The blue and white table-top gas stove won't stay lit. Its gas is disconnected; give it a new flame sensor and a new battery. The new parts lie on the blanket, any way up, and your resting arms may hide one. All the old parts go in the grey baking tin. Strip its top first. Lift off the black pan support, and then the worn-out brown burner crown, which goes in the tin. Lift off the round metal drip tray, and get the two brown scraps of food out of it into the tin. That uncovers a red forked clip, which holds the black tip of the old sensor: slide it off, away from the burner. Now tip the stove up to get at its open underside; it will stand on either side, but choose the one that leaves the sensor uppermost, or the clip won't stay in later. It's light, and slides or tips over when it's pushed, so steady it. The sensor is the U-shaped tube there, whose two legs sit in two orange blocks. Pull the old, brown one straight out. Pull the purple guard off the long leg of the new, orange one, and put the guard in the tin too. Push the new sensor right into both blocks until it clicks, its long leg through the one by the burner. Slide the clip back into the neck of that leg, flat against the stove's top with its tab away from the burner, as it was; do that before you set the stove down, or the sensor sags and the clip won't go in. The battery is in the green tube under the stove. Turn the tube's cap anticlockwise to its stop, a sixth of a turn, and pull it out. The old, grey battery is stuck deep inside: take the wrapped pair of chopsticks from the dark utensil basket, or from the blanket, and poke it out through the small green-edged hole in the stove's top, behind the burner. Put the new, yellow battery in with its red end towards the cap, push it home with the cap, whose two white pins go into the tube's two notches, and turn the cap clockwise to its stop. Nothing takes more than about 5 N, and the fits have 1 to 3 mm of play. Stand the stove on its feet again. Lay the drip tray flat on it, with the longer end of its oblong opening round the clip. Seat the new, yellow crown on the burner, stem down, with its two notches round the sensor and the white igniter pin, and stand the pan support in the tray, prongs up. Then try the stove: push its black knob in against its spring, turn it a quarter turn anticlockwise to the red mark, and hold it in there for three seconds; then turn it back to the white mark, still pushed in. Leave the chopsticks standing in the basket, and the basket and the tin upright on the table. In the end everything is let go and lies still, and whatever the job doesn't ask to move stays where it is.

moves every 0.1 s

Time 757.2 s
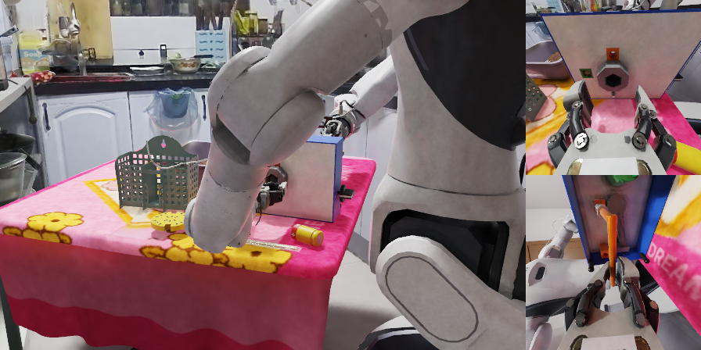C516 R539568533460523411505597523010e618499577 L507577500536499593593501464076e504521388

L505500512
L507499514
L503499508
L502499506
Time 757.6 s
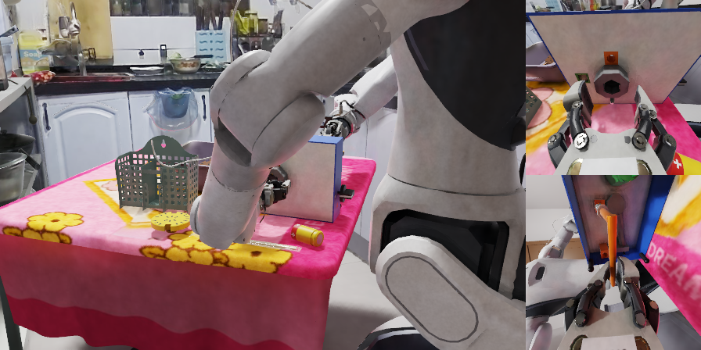C516 R539569533460523411505597523010e618499577 L509577503536499593593501464076e504522390

L501500507
L503499509
L503499508
L503499508
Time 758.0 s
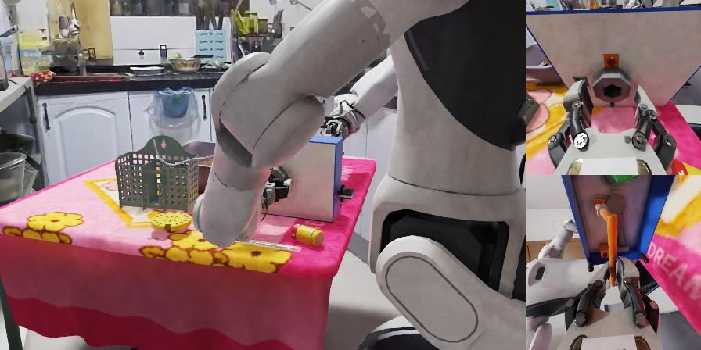C516 R539569533460523411505597523010e618499577 L510577506536499593593501464076e504522392

L502499507
L501499505501500500460
L500500502500500501460
L500499501500500500460
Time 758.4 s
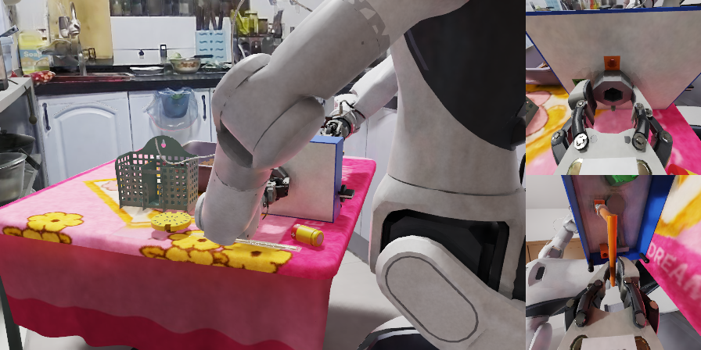C516 R539569533460523411505597523010e618499577 L511577507536499593593501464061e504523393

L500499501500501500460
L500500500500501500460
L501500501501500500460
L501500501
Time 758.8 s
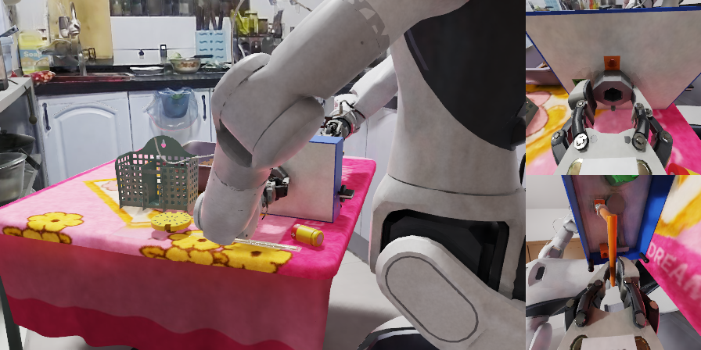C516 R539569533460523411505597523010e618499577 L511577507537499593593501463061e504523393

hold
hold
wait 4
R499499498502500498491
R499499496503499497491
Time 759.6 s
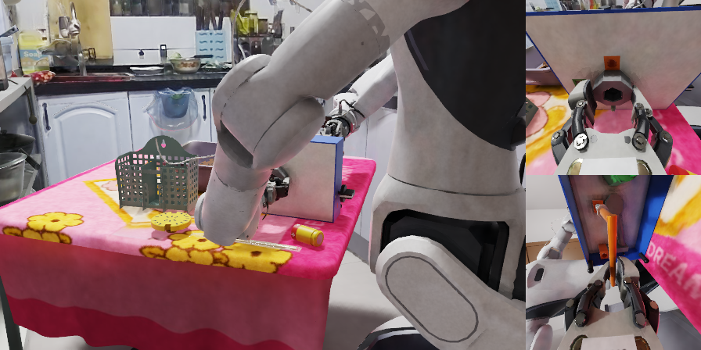C516 R539569533461525412507597525010e618498578 L511577508537498593593501463061e504523393

R498497496503498497491
R498498496503498497491
R498498495
R498499494
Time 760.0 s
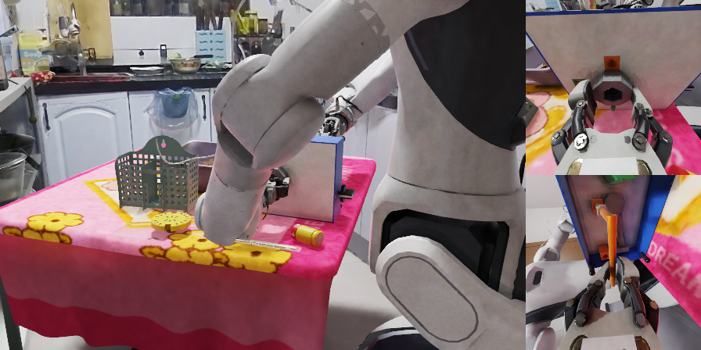C516 R538568531463529412509596528010e618496578 L511577508537498593593501463061e504523393

R498501493
R498500493
R499500493
R499500493
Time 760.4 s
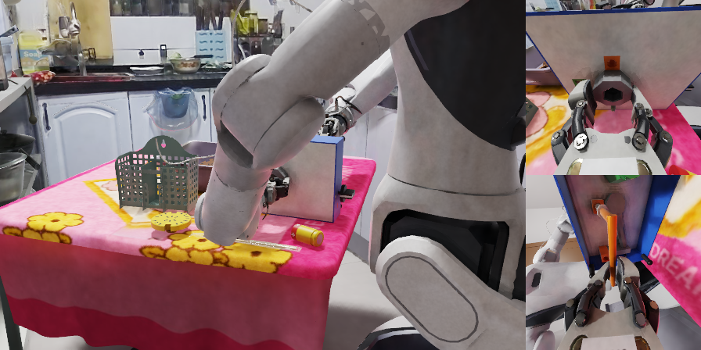C516 R537568529463529412509596528010e617496578 L511577508537498593593501463061e504523393

R498500493
R498500493
R499500495
R500500498
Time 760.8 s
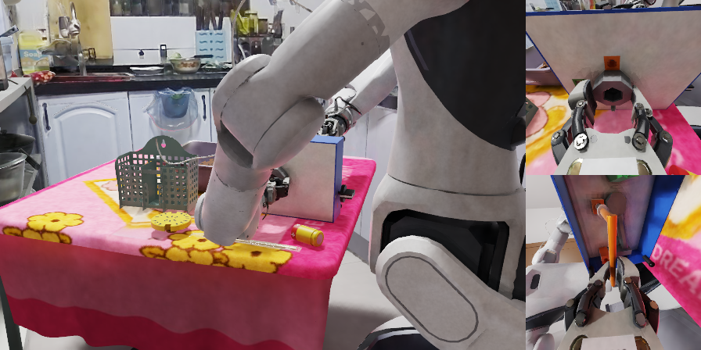C516 R536568527463529412509596528010e616496578 L511577508537498593593501463061e504523393

hold
hold
R497500491
R494501484
R493501480
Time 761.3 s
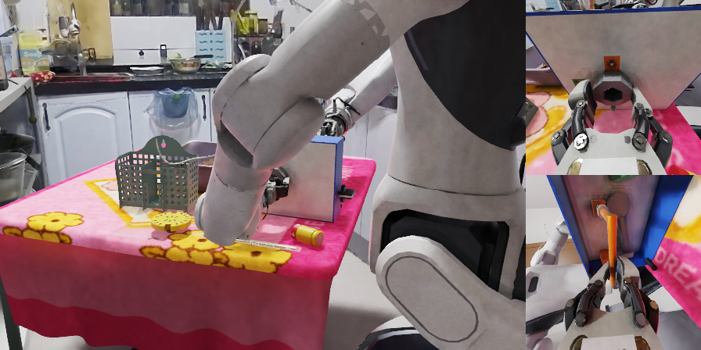C516 R535568523463529412509596528010e615497578 L511577508537498593593501463061e504523393

R493501481500501500491
R496501488
R497500491
R497500490500502500491
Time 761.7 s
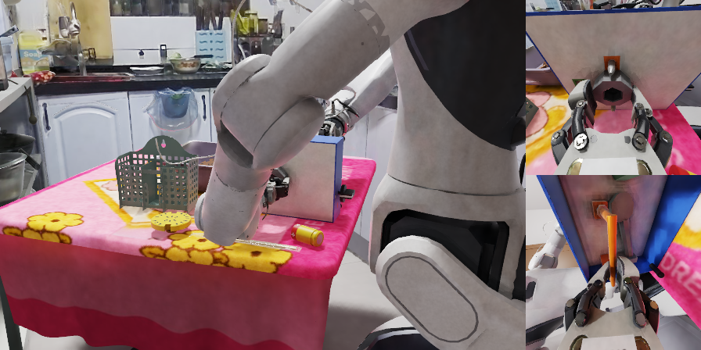C516 R533568518462529412509596528010e614497577 L511577508537498593593501464061e504523393

R498500492
R498499494
R498500494
R498499493500501500491
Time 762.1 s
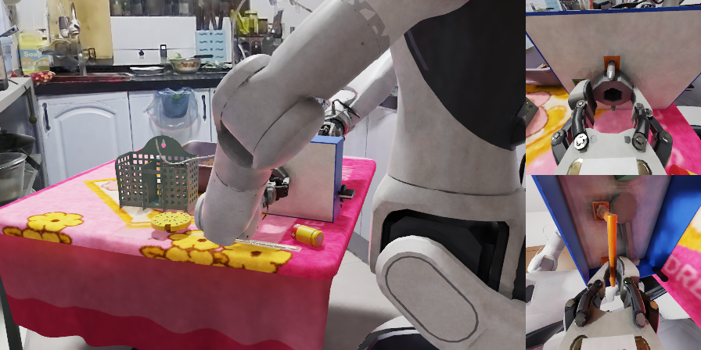C516 R532568516461529413510596528010e614497577 L511577507536498593593501464061e504523393

R498499492
R499499494
R500499495 L502499501
R501500498 L502499501
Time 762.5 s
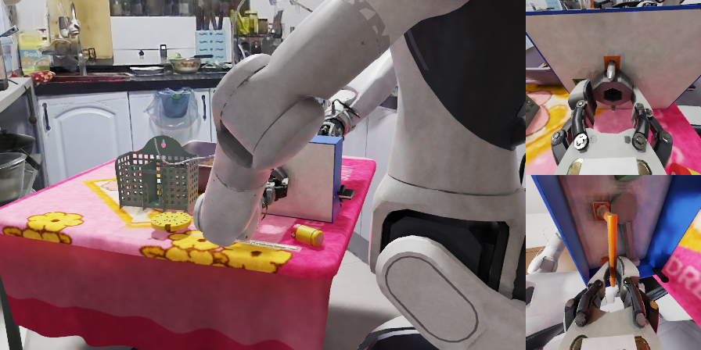C516 R532568515460530413510596528010e614497577 L510577507536499593593501464061e504523393

R502500501 L502499501
R502500502 L502499501
L502499501
hold
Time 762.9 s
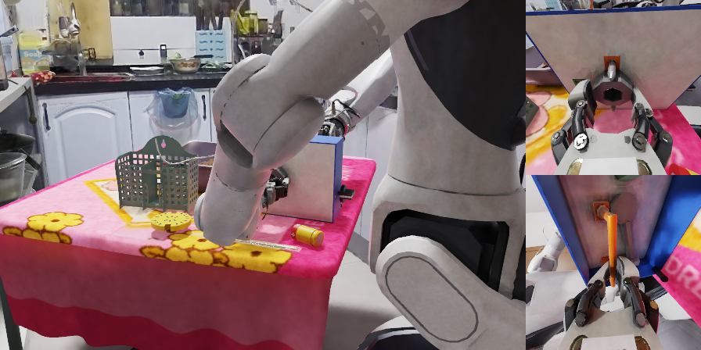C516 R532568515460529413510596528010e614497577 L510577507536499593593501464061e504523393

hold
hold
L501499500500500500516
L500499500500500500516
L500500500500500500513
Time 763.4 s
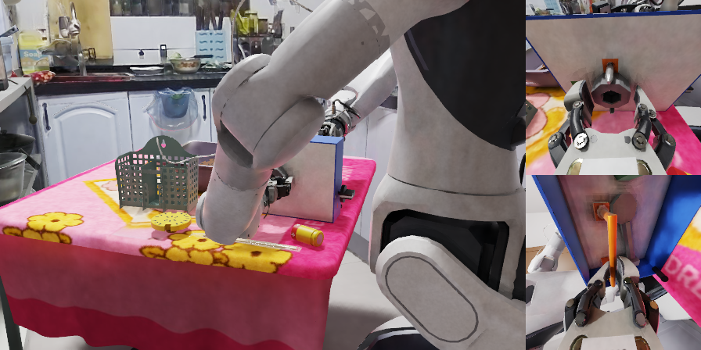C516 R532568516460529413510596528010e614497577 L511577508537498593593501463074e504523393

L497502499
L497502499
L497502498
L497502498
L491502484
L486502470
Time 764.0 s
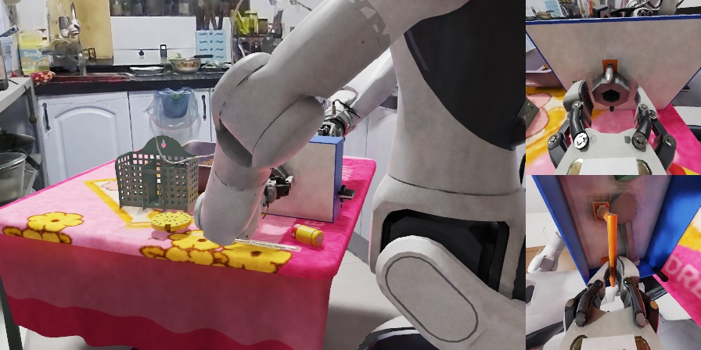C516 R532568516460529413510596528010e614497577 L510576505537497593593502463075e504522391

L485505470
L487505478494496497500
L487504482491493495500
L488504486488491493492
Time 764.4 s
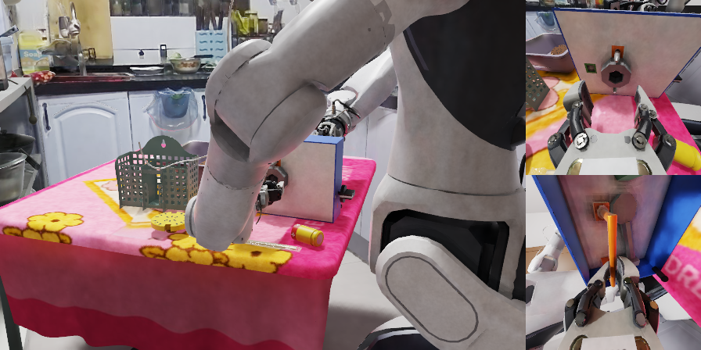C516 R532568516460529413510596528010e614497577 L505577497530504595595493470074e504518383

L489504493487489492492
L491503496487489492490
L491503495487489492494
L491503495487489492491
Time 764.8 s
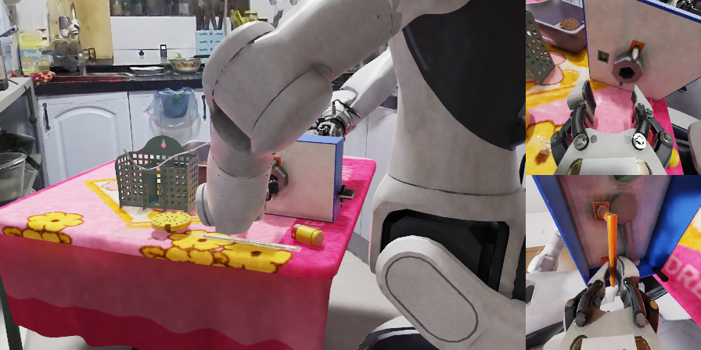C516 R532568515460529413510596528010e614497577 L501579496516520597597477489063e504514376

L491503495487489492494
L490503495487489492491e504494487
L490502495487489492494e503495489
L490502496487489491491
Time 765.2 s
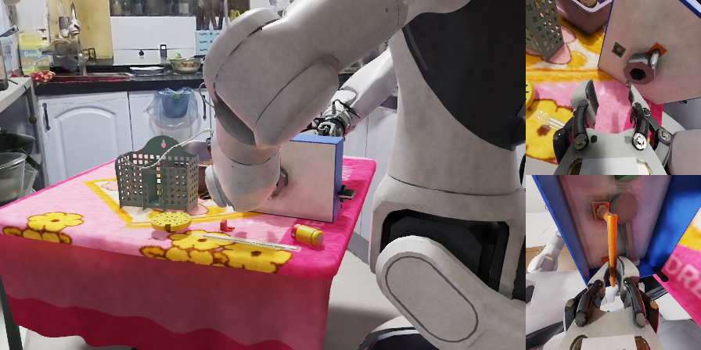C516 R532568515460529413510596528010e614497577 L497580495504537593593464511053e504511372

L490503496486490492494
L489502496486490493492
L489501497487490493495
L489502497486490493500
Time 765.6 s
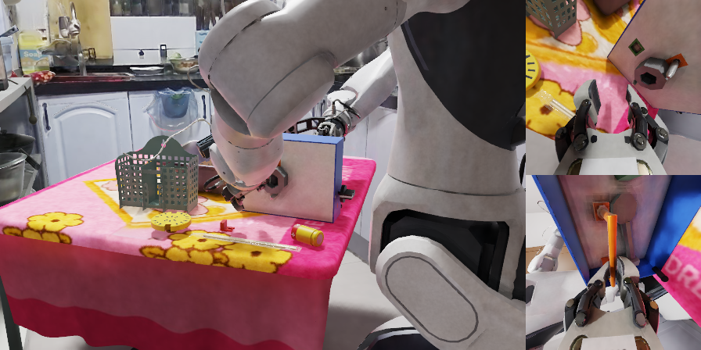C516 R532568515460529413510596528010e614497577 L494582493496556583584457533045e503509372

L489502497485490492500
L490501499486491492500
L490502499486492493500
L490502499485492493500
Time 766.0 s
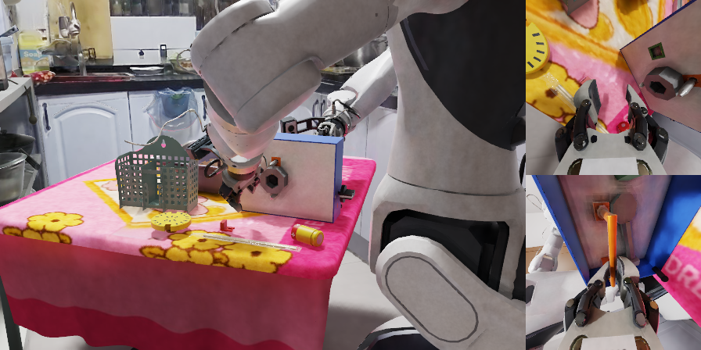C516 R532568515460529413510596528010e614497577 L491584492494574567573457553045e500509376

L488503498485492493500
L487503498485492493495
L487503498485491493495e493504522
L488503499485491493495e493504524
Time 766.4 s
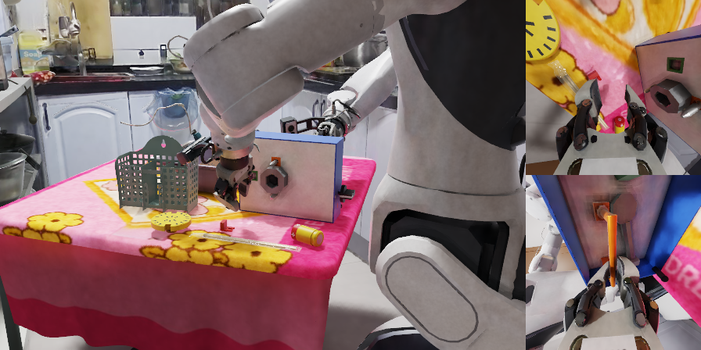C516 R532568515460529413510596528010e614497577 L488586491497588548561464570040e497510385

L488504498485491492500
L487503498485491492500
L487504497485491493500
L488504497484491493500
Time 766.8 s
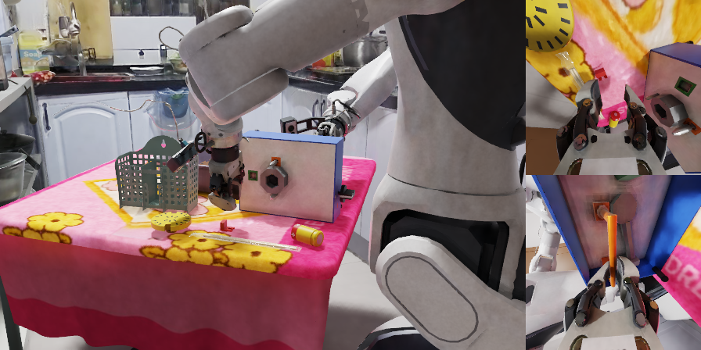C516 R532568515460529413510596528010e614497577 L485588490504596527548475584039e494509397

L488505497484491492500
L488504497486492493500
L488504496486492494500
L490503497489494496500
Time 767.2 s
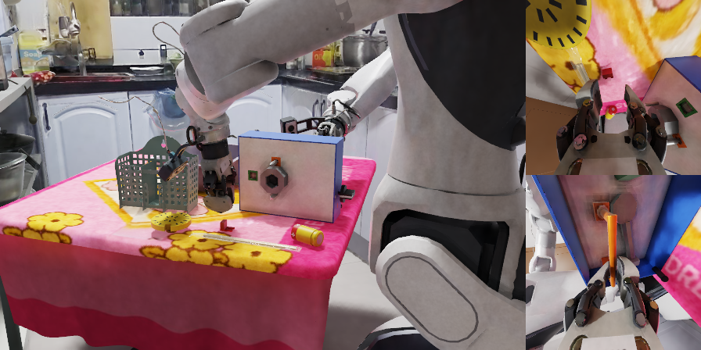C516 R532568515460529413510596528010e614497577 L483590489512599508537488592039e492506411

L490502497490494496495
L491503495487492494495
L491503497490493496500
L492501498496497499500
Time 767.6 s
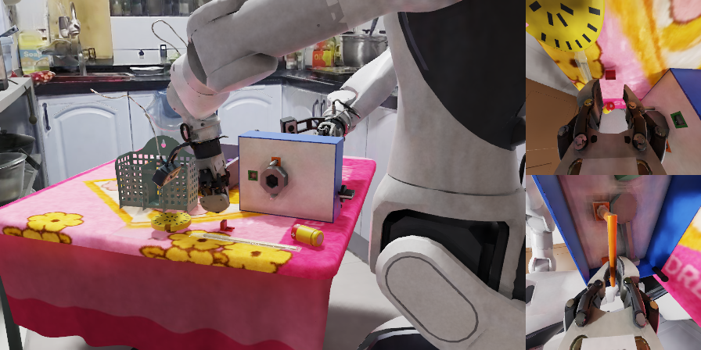C516 R532568515460529413510596528010e614497577 L481591489518598496529498596035e492504421

L495501496
L497500497
L497500498
L497500498
L498500498
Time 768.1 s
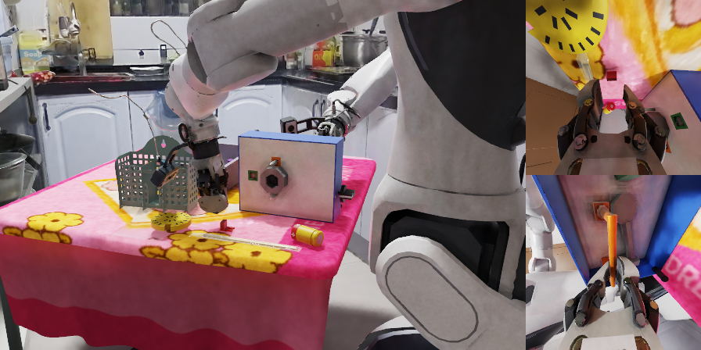C516 R532568515460529413510596528010e614497577 L480591489518598496529499596035e492504421

L498500498
L498500498
L498500498
L498500498
L498500498
L498500498
L499500498
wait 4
L500507499
L501512499
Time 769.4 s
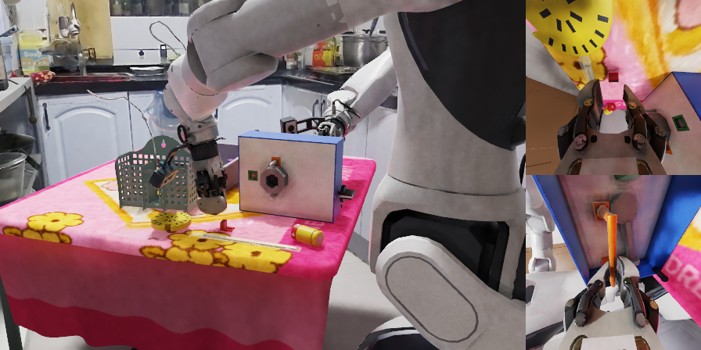C516 R532568515460529413510596528010e614497577 L480592488518598496529499596035e493504421

L503514500
L502508501
L501506501
L501507501e500497505
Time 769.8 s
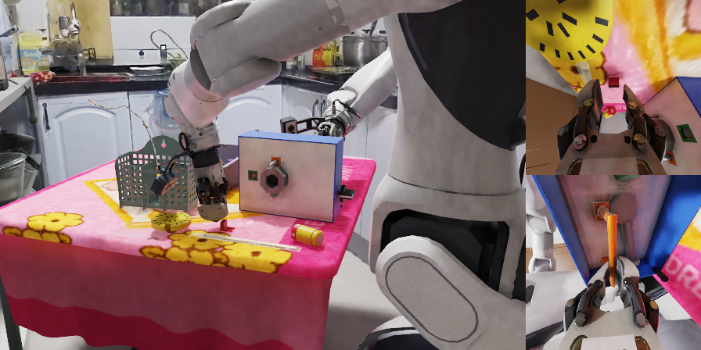C516 R532568515460529413510596528010e614497577 L481596488519598496528498596035e494505422

L502509500e500497506
L498508498
L499507500
L501507501
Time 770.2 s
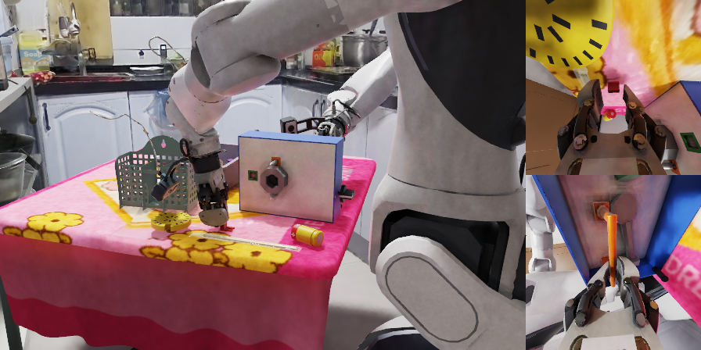C516 R532568515460529413510596528010e614497577 L481598488519598496528499596035e494505423

L502505500499500499466
L501502500499500500466
L500500501500501500479
L500500501500501500481
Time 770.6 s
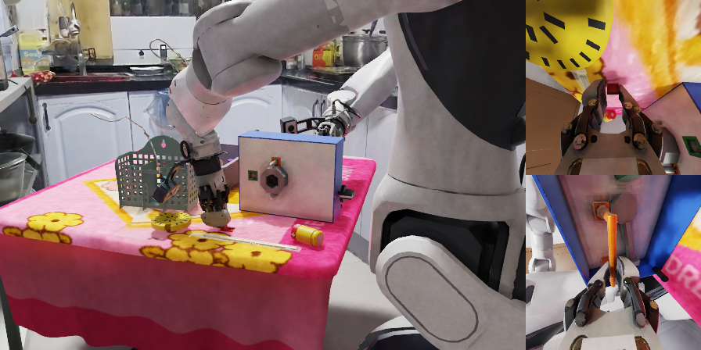C516 R532568515460529413510596528010e614497577 L481599488519598495529499596020e494505424

L500500501500500500481
L500500501500500500481
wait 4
L500490501
L500480500
